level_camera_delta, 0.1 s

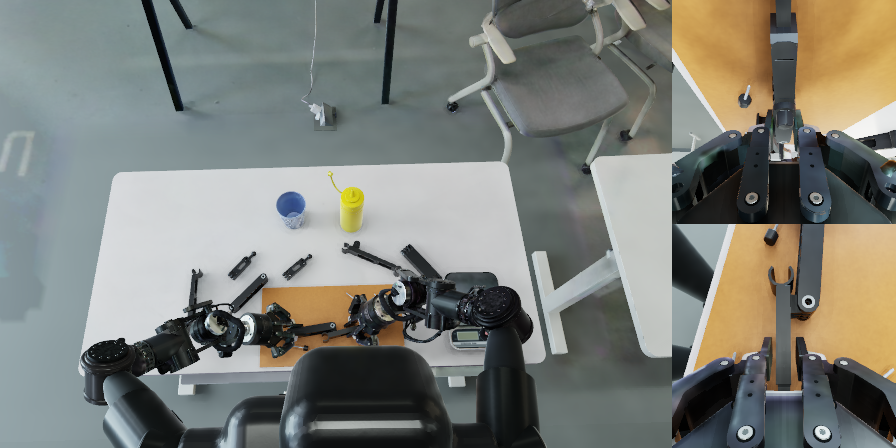R 28 1245 254, -48 87 -13, -25 0 97, 24. L -106 1234 249, 67 74 12, -17 0 98, 20. Camera 1272, -1 91 41, 100 1 0

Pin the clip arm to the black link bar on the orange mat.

R504493501500500500501 L498502498500500501487
